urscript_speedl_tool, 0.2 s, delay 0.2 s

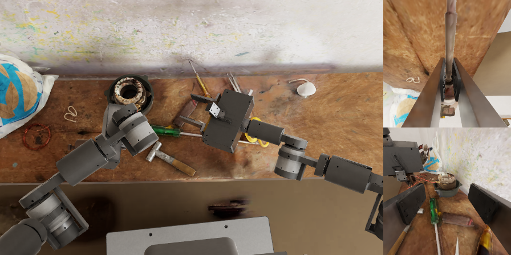R -4 1045 422, -88 25 40, 41 1 91, 64. L -254 1135 332, -35 94 0, -3 -1 -100, 7. Camera 1195, 0 94 33, 100 0 0

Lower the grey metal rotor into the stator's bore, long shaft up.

speedl(in_tool([0.000, 0.000, 0.000, 0.00, 0.00, 0.00]), a=5) # right
rq_move(66) # right
speedl(in_tool([-0.010, -0.008, -0.022, 0.00, 0.00, 0.00]), a=5) # left
rq_move(255) # left
